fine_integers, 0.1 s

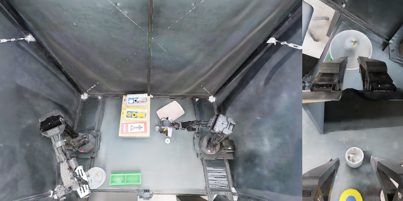R 131 -90 32, 5 79 -61, 100 -8 -2, 53. L -226 350 173, 2 1 -100, 87 50 2, 19. Camera -164 1 1135, 44 -2 -90, 1 -100 3
13110,-9009,3229,-17476,-16039,-8450,5303,-22624,34999,17303,15637,27070,231,1928

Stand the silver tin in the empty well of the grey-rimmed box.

13073,-8228,3328,-17267,-16120,-8450,4997,-22617,35004,17286,15634,27068,237,2028
